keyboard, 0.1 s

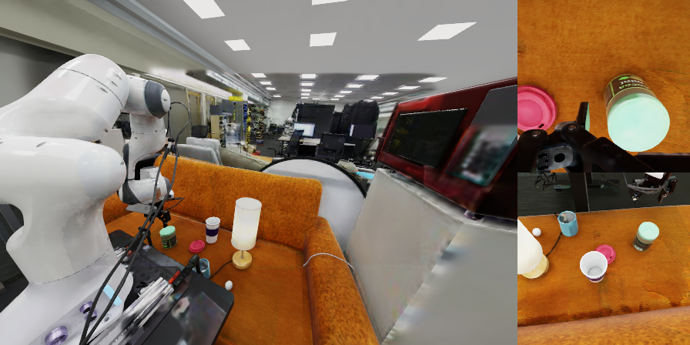R -509 621 661, 2 100 -4, -97 3 23, 88. Camera 817, 3 35 94, 100 -10 0

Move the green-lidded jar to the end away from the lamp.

> a1 f4 w1
